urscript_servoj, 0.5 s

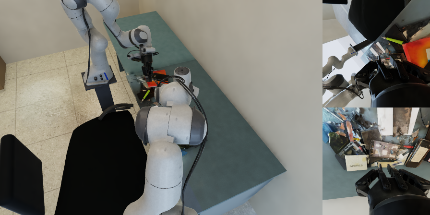R joints 62 28 -6 -107 -3 144 59, 377 -11 111, 14 10 -99, 0 99 10, 26. L joints 19 -16 -52 -160 -85 124 75, 262 263 138, -18 -70 -69, 59 49 -64, 39. Camera -52 -705 1112, 24 58 -78, 92 -38 0
servoj([1.0892, 0.4950, -0.0973, -1.8650, -0.0441, 2.5103, 1.0287]) # right
rq_move(180) # right
servoj([0.3237, -0.2813, -0.8994, -2.7880, -1.4782, 2.1580, 1.3095]) # left
rq_move(142) # left

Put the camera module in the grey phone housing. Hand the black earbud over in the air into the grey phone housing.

servoj([1.0841, 0.4876, -0.0921, -1.8722, -0.0421, 2.5123, 1.0246]) # right
rq_move(182) # right
rq_move(145) # left
